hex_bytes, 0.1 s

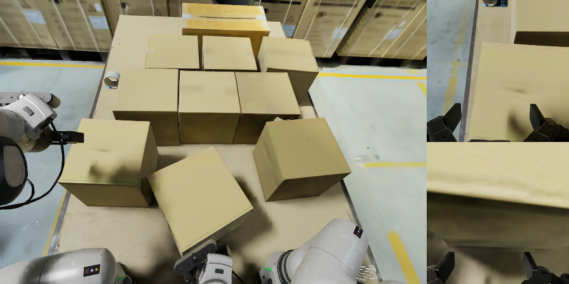R 38 824 96, -6 84 54, 83 -26 49, 89. L -381 574 354, -3 87 49, 100 0 7, 89. Camera 971, 6 84 54, 100 -8 0

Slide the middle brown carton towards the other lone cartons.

8127F483D800800800005800800800800800800000
